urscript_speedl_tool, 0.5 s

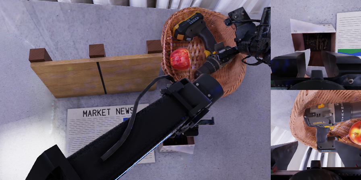R 309 581 430, -9 77 63, -91 19 -36, 83. L 118 603 158, 11 99 5, -99 11 0, 25. Camera 709, 1 91 42, 100 -1 0

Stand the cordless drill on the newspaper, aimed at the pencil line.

speedl(in_tool([0.000, 0.000, 0.000, 0.00, 0.00, 0.00]), a=5) # right
rq_move(0) # right
speedl(in_tool([0.000, 0.000, -0.004, 0.00, 0.00, 0.00]), a=5) # left
rq_move(177) # left
